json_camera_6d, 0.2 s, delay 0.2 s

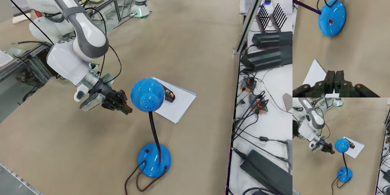R -85 59 668, 66 59 48, -75 41 52, 0. Camera 648, -12 -65 -75
{"arm": {"position": [-0.085, 0.059, 0.668], "rotation": [-0.113, 0.698, -0.707, -0.747, 0.409, 0.524], "gripper": 0.000}}

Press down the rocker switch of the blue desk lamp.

{"arm": {"position": [-0.058, 0.124, 0.634], "rotation": [-0.287, 0.710, -0.643, -0.669, 0.331, 0.665], "gripper": 0.000}}
